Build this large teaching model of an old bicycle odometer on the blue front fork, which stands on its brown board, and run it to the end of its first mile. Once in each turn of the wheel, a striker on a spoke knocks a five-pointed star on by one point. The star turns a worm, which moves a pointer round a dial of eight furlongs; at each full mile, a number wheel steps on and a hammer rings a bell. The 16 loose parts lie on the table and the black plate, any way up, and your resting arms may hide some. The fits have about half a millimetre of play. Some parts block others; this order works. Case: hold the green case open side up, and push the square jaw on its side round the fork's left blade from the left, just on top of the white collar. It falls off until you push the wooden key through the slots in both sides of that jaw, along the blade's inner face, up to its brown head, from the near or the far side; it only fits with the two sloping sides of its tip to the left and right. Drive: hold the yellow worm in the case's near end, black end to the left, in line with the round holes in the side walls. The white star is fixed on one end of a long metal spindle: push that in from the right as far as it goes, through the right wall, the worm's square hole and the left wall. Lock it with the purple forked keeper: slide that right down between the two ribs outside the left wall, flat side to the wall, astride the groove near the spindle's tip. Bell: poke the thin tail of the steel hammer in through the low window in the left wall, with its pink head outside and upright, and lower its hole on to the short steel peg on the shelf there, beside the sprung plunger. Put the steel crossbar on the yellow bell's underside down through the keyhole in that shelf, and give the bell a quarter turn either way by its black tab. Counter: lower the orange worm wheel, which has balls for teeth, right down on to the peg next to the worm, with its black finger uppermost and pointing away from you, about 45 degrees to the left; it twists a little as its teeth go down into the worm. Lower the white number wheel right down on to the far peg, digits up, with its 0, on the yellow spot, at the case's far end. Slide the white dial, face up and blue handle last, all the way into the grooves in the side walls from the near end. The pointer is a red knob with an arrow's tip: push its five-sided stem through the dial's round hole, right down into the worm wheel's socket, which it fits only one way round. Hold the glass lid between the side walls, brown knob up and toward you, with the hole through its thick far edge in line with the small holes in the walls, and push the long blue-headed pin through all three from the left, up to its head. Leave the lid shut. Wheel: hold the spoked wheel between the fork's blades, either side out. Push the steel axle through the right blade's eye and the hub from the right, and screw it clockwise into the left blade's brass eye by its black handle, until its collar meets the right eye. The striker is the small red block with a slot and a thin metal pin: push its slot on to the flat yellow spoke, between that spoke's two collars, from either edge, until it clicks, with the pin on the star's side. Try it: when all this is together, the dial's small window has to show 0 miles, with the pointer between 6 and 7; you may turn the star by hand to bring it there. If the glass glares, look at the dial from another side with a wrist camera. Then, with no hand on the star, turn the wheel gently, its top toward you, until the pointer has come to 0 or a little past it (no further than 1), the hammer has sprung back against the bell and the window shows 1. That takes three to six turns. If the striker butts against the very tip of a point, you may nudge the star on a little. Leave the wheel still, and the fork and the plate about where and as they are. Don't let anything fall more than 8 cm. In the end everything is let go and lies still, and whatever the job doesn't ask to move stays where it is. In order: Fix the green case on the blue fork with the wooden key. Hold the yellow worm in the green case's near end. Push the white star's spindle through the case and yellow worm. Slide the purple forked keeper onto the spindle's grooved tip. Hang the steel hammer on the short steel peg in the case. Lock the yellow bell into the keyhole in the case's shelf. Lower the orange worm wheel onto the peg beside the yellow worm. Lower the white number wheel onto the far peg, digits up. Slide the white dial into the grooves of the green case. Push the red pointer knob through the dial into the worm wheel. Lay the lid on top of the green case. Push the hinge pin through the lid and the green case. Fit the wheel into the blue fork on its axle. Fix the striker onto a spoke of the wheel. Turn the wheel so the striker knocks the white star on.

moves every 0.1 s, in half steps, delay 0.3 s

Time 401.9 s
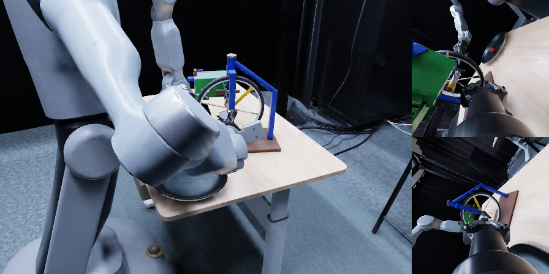C529 R518619493509521597533592477000e486555348 L507645511550528418446584496014e457535574

R500500504
R499500508
R499500512
R501498508
R503498508
R503498508
R501498512
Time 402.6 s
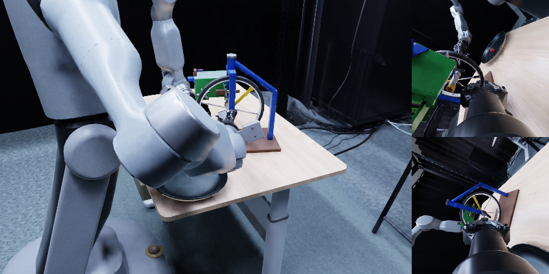C529 R517619494509521597532592477000e486556349 L507645511550528418446584496014e457535574

R503498508
R503498508
R503498508
R503498510
R507496508
